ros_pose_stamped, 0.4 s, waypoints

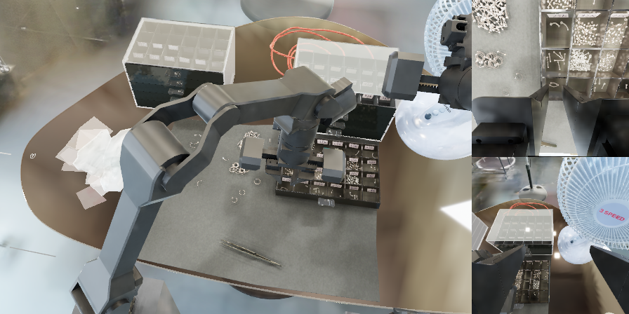R 356 -232 276, 77 -1 -64, -1 -100 0, 85. L 289 -35 35, -2 2 -100, 0 -100 -2, 17. Camera -119 -1 702, 55 9 -83, 16 -99 0
right_pose: {position: {x: 0.3556, y: -0.2321, z: 0.2763}, orientation: {x: 0.905, y: -0.003, z: 0.425, w: 0.001}}
right_gripper: {position: 0.0851}
left_pose: {position: {x: 0.2891, y: -0.0347, z: 0.0347}, orientation: {x: -1.000, y: 0.000, z: 0.011, w: 0.011}}
left_gripper: {position: 0.0171}

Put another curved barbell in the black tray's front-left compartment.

right_pose: {position: {x: 0.3556, y: -0.2321, z: 0.2764}, orientation: {x: 0.905, y: -0.003, z: 0.425, w: 0.001}}
left_pose: {position: {x: 0.3010, y: -0.0049, z: 0.0517}, orientation: {x: -1.000, y: 0.009, z: 0.011, w: 0.012}}
left_gripper: {position: 0.0323}
